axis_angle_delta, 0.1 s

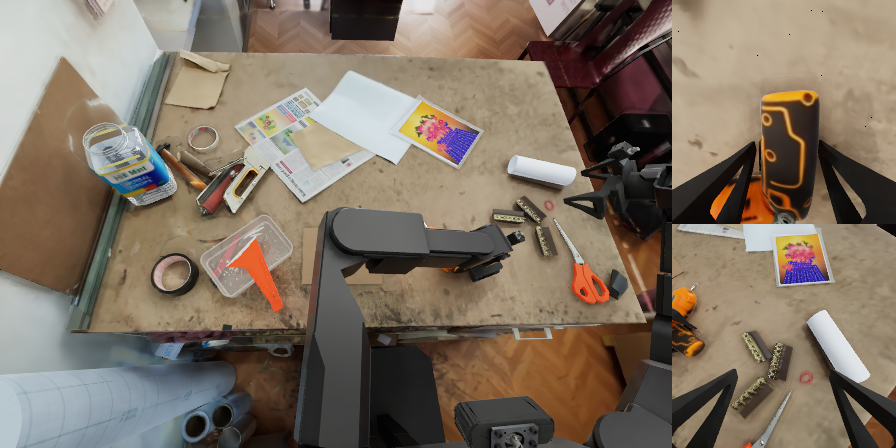R 612 -429 157, 46 46 -76, 71 -71 0, 99. L 488 -190 20, 7 -16 -98, -96 -27 -3, 65. Base. Camera 292 190 765, 39 -6 -92, -7 -100 4

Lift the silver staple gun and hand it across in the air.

right position: 0.0 0.0 0.0
left position: 0.0 0.0 -0.1; rotation: 0.89 0.19 -0.42 0.1; gripper: 7.0
base: 0.0 0.0 0.0
